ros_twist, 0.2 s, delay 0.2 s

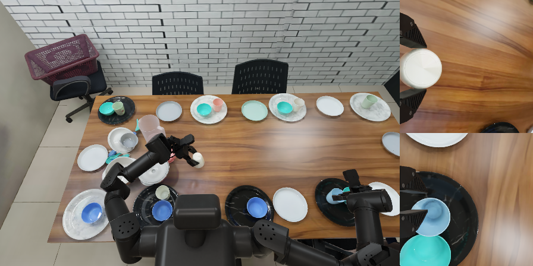R 234 -744 131, 27 -6 -96, 13 -99 10, 27. L 487 5 109, 6 -55 -84, -99 -14 2, 66. Camera -89 -24 1273, 55 0 -84, -1 -100 -1

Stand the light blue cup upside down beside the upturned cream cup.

right_twist: {linear: {x: 0.002, y: 0.001, z: -0.001}, angular: {x: 0.00, y: 0.00, z: 0.00}}
right_gripper: {position: 0.028}
left_twist: {linear: {x: 0.000, y: -0.003, z: 0.003}, angular: {x: -0.02, y: 0.01, z: -0.01}}
left_gripper: {position: 0.045}
